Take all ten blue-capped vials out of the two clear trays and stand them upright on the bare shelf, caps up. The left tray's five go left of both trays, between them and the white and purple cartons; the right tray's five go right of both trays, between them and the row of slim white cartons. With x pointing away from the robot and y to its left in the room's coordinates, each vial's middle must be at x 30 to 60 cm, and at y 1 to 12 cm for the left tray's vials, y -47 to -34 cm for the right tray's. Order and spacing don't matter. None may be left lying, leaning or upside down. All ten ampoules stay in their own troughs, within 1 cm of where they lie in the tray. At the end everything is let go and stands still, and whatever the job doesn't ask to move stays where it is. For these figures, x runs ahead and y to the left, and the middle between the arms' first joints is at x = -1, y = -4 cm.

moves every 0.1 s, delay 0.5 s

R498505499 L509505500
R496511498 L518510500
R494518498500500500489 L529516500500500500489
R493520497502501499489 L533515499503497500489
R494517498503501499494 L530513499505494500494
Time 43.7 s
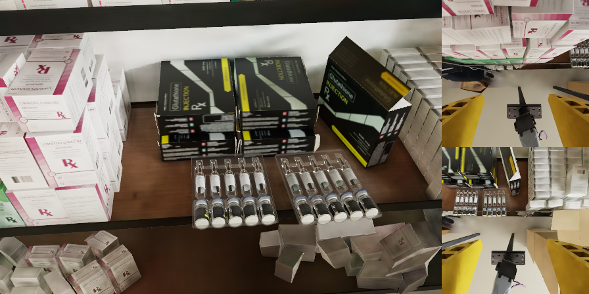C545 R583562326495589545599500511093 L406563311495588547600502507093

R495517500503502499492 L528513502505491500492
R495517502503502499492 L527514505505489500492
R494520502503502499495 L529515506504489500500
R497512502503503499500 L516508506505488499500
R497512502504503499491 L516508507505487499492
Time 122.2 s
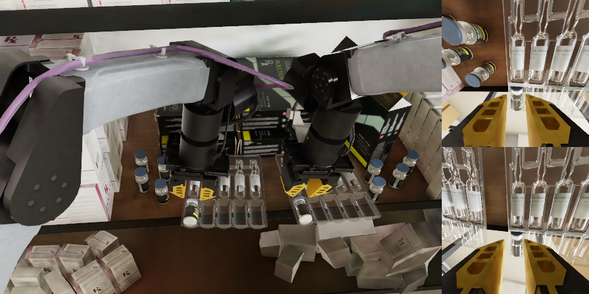C545 R534629349483598495598517511023 L486629349486599495599514496023

R501508496496500500500 L500505499
R501507496497500500500 L500505499
R501505496 L500505499
R501505496 L500505499
R501506495 L501504499
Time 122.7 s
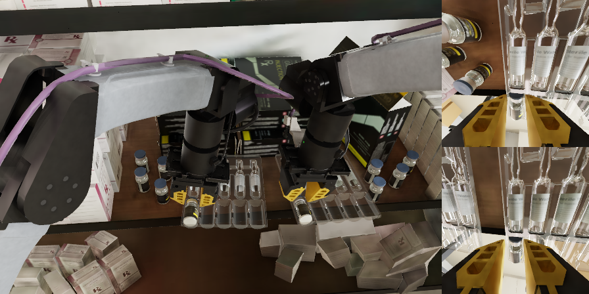C545 R534632349486598490598515510023 L486633348484598492599515496023

R501506496 L500504499
R501505495497500500489 L501504499500499500490
R501504495497500500489 L501503498500499500490
R501503495497500500492 L502502498500497500492
R501501496498500500493 L503501498500495500493
R500498497499500501493 L505499499501494500493
R500496497 L508498500501495499490
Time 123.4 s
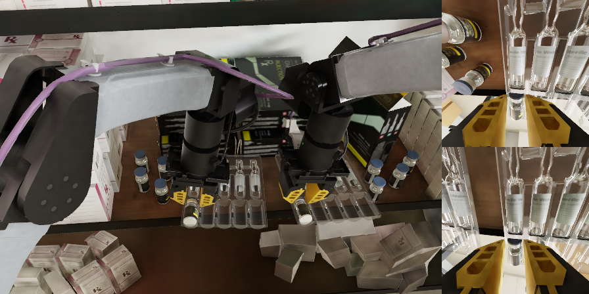C545 R534633349486598489598515510022 L486633348484598492599515496021

R500493498501500502490 L508493501502496498490
R499490499503500502490 L508489503504497497490
R499488500504500503490 L508483504505498496490
R499485501506500504490 L509477505506498495490
R499482502509500504490 L509477505506499495490
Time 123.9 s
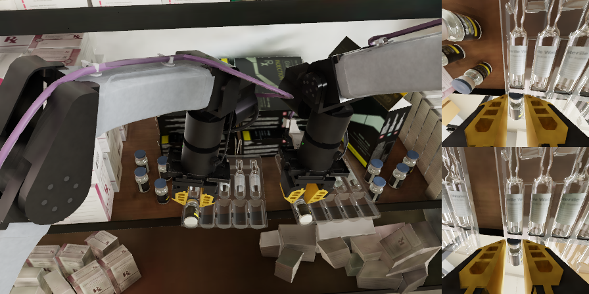C545 R534633349486598489598515510020 L486633348485598492599515499020

R499480503510500504490 L509476505507499495490
R499481503512500504490 L509476505506499495490
R499482504513500503490 L509476505506499495490
R499482505514500503490 L511474506508500495490
R498481508515500502490 L512472506509500495490
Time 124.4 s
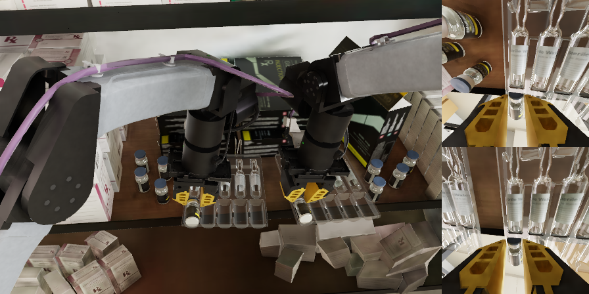C545 R534632349485598490598515510020 L486633348485598491599515501020

R499483507514501502490 L513469508513500494490
R500486504512501502490 L515466510516500493490
R500489502509501502490 L514466511517500493490
R500492503507501502490 L510464511520500494490
R500493505506501502490 L508464513523500495490
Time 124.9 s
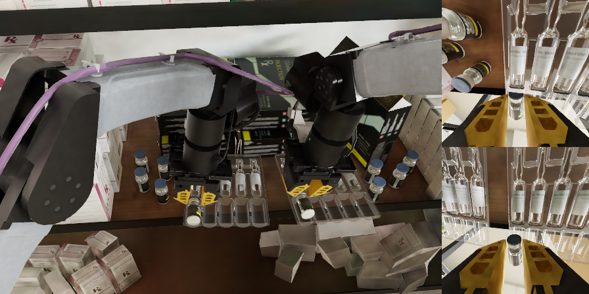C545 R534626349482598499598518512020 L487632348485599491599515502020

R500494504506502501490 L505467512521500496490
R500494504505502501490 L503470511518499496490
R500494503505502501490 L500473509515499497490
R500494503505501502490 L499475509513499497490
R500495503504501501490 L501473509512499497490
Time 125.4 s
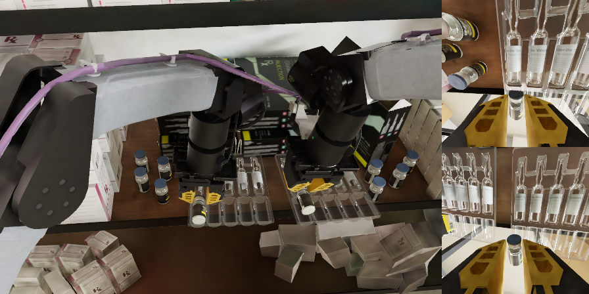C545 R534624349481598505597518514020 L489631348487599498599513502020

R500498502 L503471509512499496490
R500500502 L504471509511499496490
L504471509511499496490
L504471509511500496490
L504472509510500496490
